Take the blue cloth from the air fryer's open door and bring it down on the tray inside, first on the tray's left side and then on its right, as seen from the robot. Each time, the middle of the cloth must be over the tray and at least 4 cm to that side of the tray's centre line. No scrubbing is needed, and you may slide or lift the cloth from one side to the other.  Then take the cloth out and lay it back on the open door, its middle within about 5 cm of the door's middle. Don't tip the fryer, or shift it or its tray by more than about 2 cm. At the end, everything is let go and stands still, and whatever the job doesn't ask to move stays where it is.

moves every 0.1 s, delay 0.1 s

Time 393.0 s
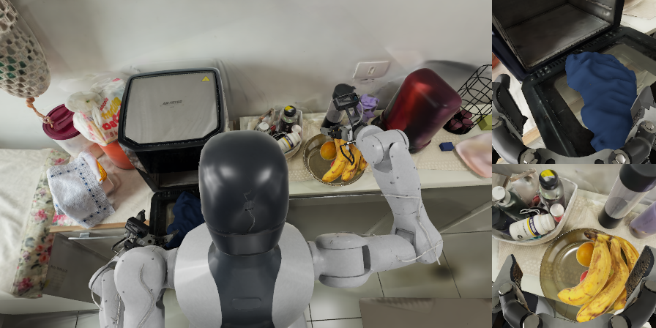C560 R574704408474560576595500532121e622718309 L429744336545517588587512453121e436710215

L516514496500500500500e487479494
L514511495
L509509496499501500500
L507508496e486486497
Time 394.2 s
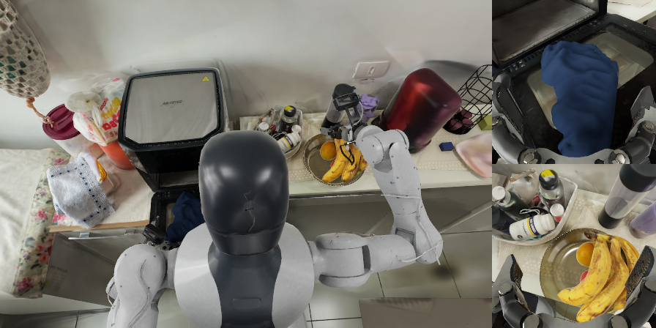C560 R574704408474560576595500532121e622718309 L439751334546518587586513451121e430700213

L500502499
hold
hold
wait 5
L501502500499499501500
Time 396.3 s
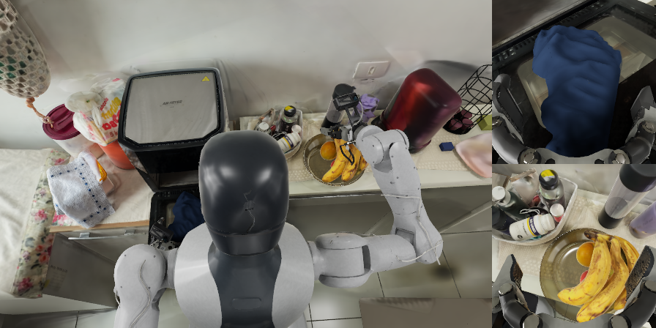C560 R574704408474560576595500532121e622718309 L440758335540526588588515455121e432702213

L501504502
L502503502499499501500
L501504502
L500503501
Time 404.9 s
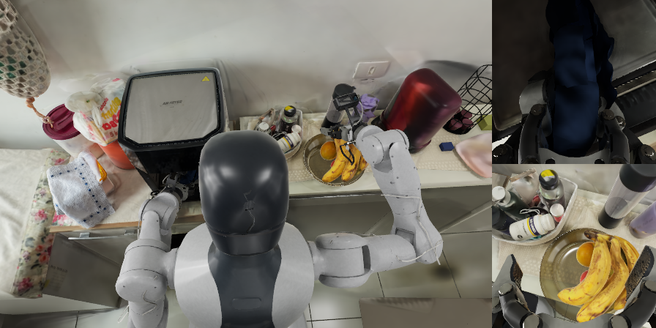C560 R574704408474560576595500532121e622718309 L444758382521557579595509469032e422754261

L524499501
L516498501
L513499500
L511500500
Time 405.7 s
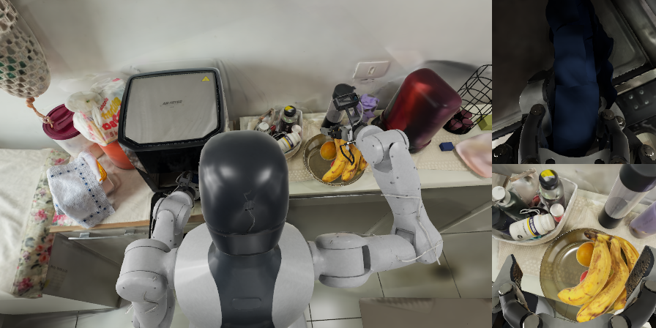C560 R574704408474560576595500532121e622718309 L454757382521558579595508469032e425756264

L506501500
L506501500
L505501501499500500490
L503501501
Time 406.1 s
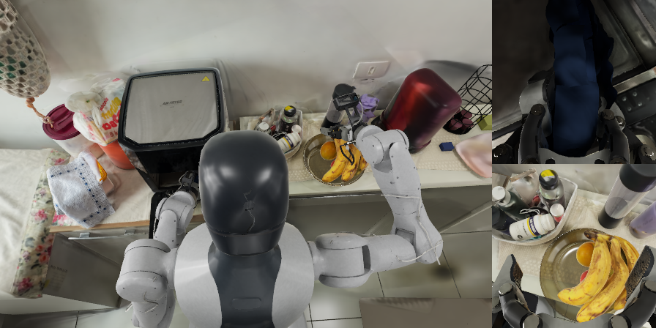C560 R574704408474560576595500532121e622718309 L456757382521558579595509469032e425756265

hold
hold
hold
L500498500504500499490
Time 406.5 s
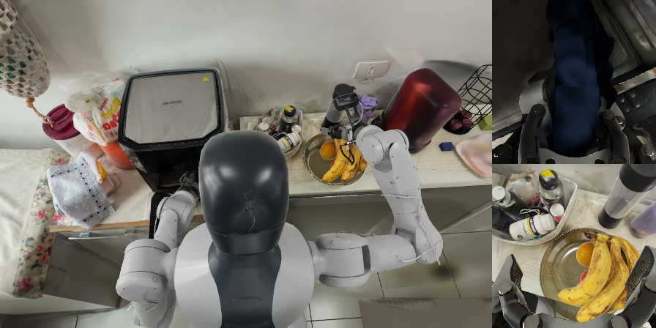C560 R574704408474560576595500532121e622718309 L457757383521557579595509469032e425755263

L500496500508501498490
L498495497512501497490
L497494497515501496490
L497494496515502495490
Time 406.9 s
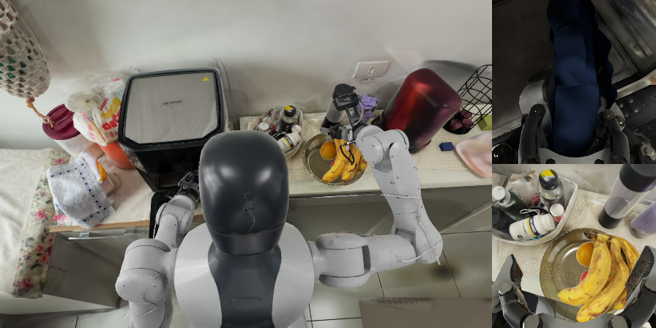C560 R574704408474560576595500532121e622718309 L457753383524542588595509469032e423752256

L496495496515503495490
L493493492514505495490
L491493489512507495490
L486495480508508497490
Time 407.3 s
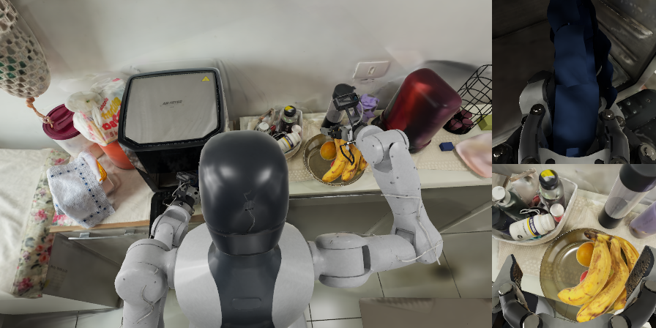C560 R574704408474560576595500532121e622718309 L455748381534519592593509464032e419745244

L482499471504507499490
L481499469503506500490
L483499468502507501490
L483501466500508501490
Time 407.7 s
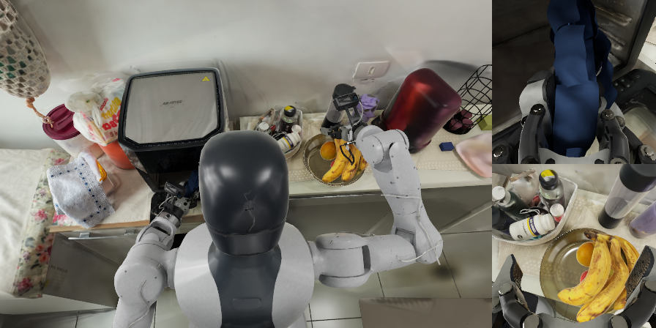C560 R574704408474560576595500532121e622718309 L449747369544513589589510455032e413734234

L484501468500508501490
L486503467499511502490
L487506465497513503490
L488506475497509504490
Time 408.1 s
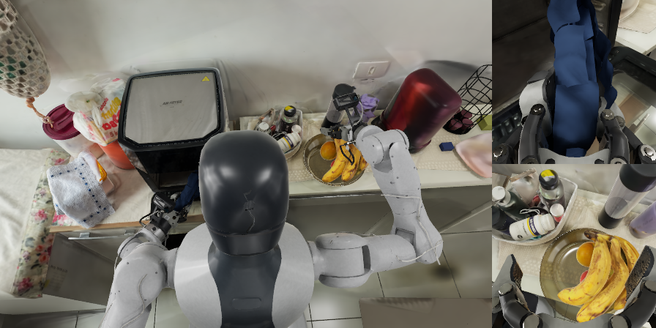C560 R574704408474560576595500532121e622718309 L444748354558516580579511440032e408720226

L490506475497510504490
L492505471497513503490
L490506478497510503490e475470501
L493508483496507505490e473469504
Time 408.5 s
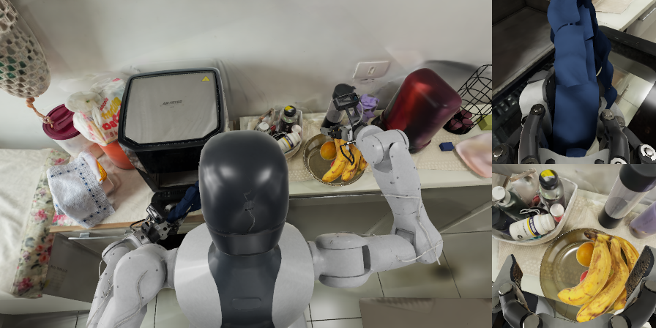C560 R574704408474560576595500532121e622718309 L441750345567520571570512430032e403712225

L496510483494507507490
L497509485495507507490
L499505491497505504490e484480506
L500506496497502504490e482480508
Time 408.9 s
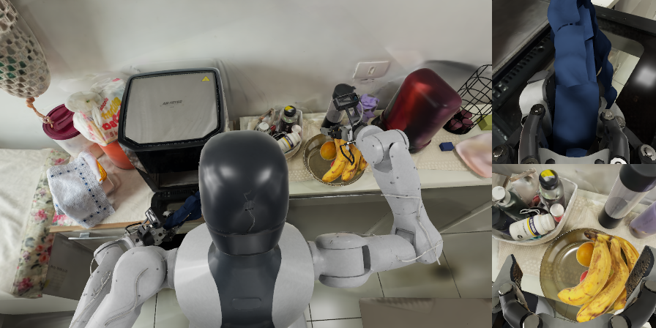C560 R574704408474560576595500532121e622718309 L440753340571530564564513424032e396704226

L501508496495502506490
L502506497495502505490
L502504499497501504490
L502502499e492490505
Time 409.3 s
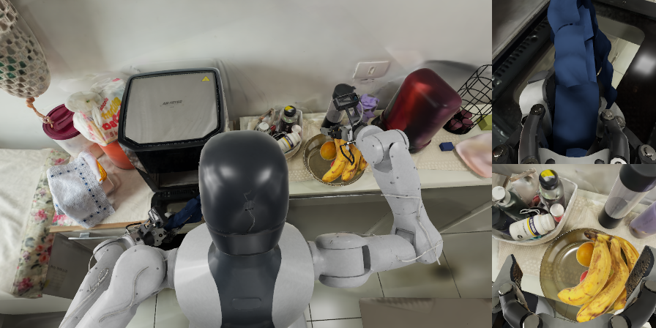C560 R574704408474560576595500532121e622718309 L439757338569539561562512422032e391699228

L502501499499501502490e491489506
L502503497497502503490
L501504498497501504490
L502503499498501503490
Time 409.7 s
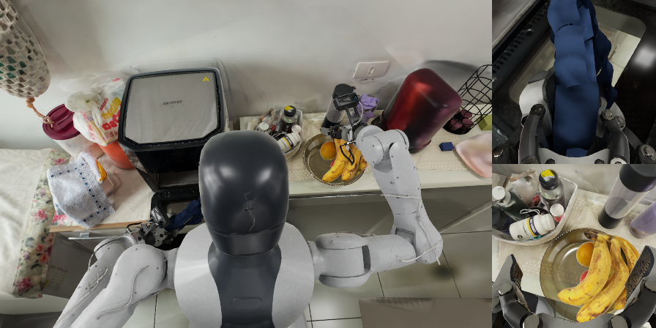C560 R574704408474560576595500532121e622718309 L439759338567544559561513421032e389696230

hold
hold
L501498500
L501498500
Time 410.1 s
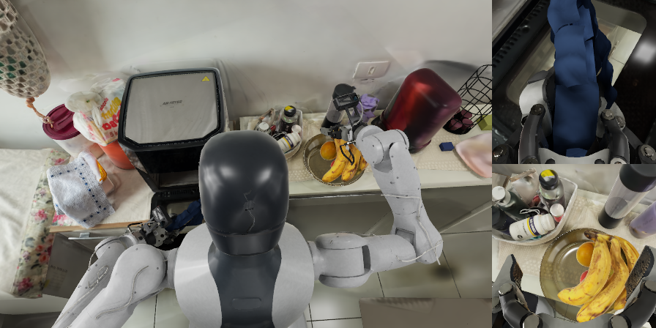C560 R574704408474560576595500532121e622718309 L440759338567545558560513421032e389696230

hold
hold
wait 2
L496500504500500500532
L493501508500500500532
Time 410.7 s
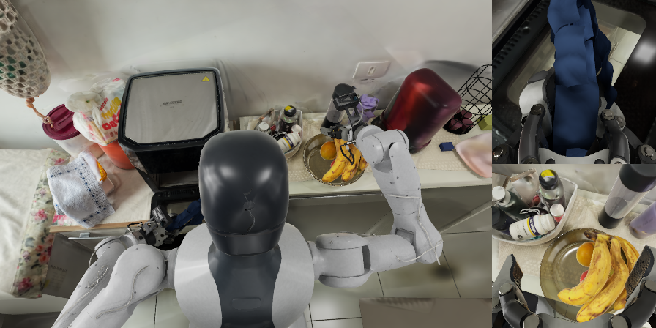C560 R574704408474560576595500532121e622718309 L440759338568545558560512421036e388696230

L493502506500500501527
L497502502500500501509
L490498493499500499500
L481495486
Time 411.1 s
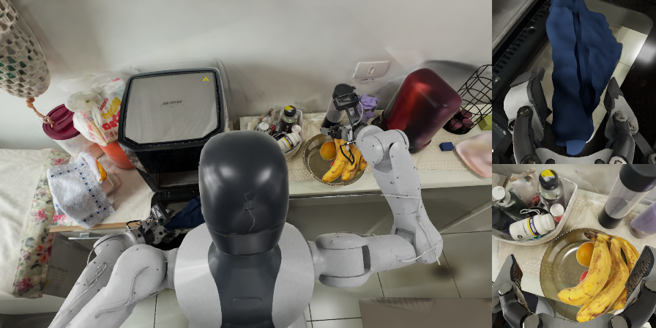C560 R574704408474560576595500532121e622718309 L438758339569544557559512420063e388695231

L472491483499500498508e507477491
L470488482500501497508e503472495
L474492484499501498505
L476483489500501496526
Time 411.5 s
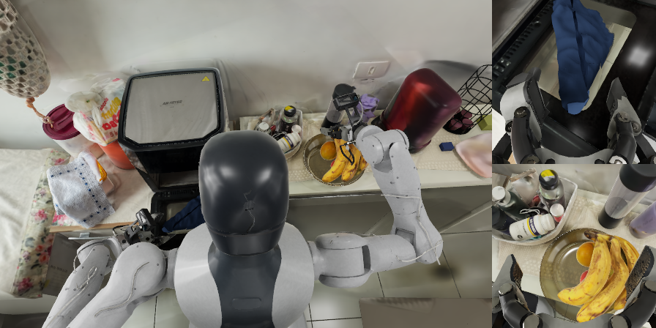C560 R574704408474560576595500532121e622718309 L428753332572541556558509419070e389687229

L477471493503502492526e496480504
L476468496504503491540e491478509
L478472494502504492528
L486485497501502496517
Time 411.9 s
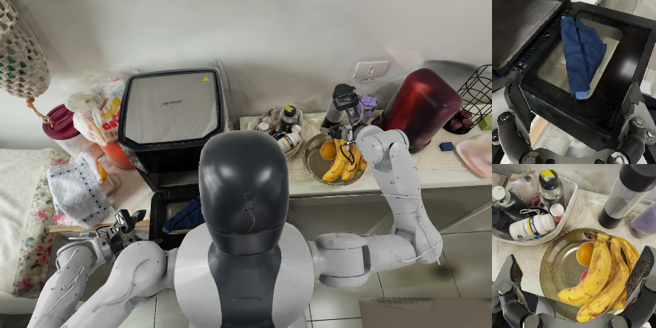C560 R574704408474560576595500532121e622718309 L421740329580528554555505417116e388682230

L493498500e497495503
Le497495503
hold
hold
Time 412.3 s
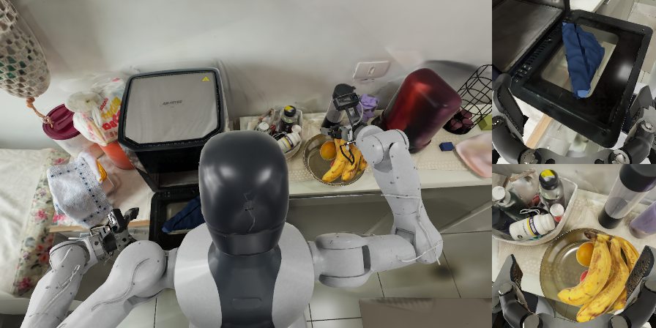C560 R574704408474560576595500532121e622718309 L419739329580528554555505416119e388680231

hold
hold
hold
hold
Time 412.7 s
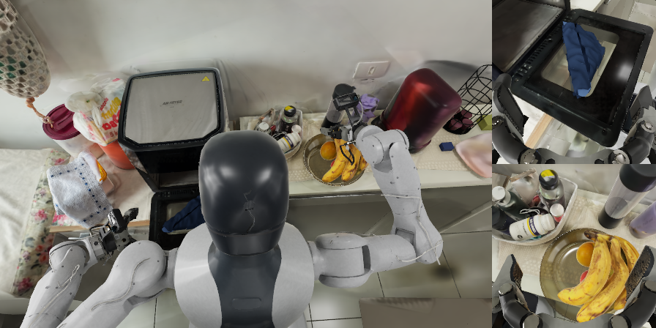C560 R574704408474560576595500532121e622718309 L419739329580528554555505417119e388680231

hold
hold
hold
hold
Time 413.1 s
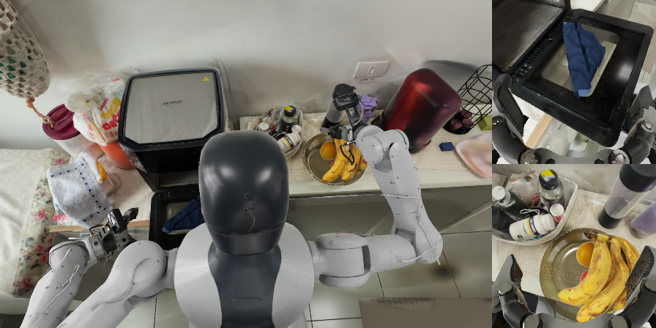C560 R574704408474560576595500532121e622718309 L419739329580528554555505417119e388680231

hold
hold
hold
hold
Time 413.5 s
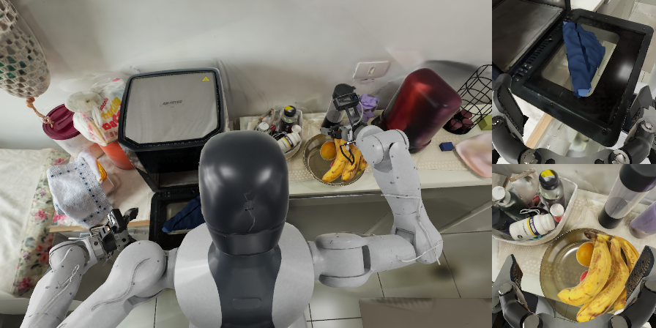C560 R574704408474560576595500532121e622718309 L419739329580528554555505417119e388680231

hold
hold
hold
hold
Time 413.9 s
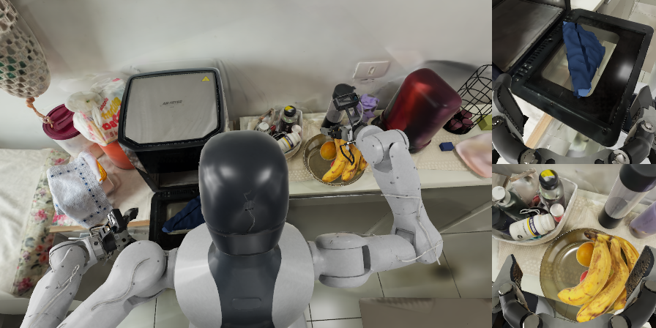C560 R574704408474560576595500532121e622718309 L419739329580528554555505417119e388680231

done
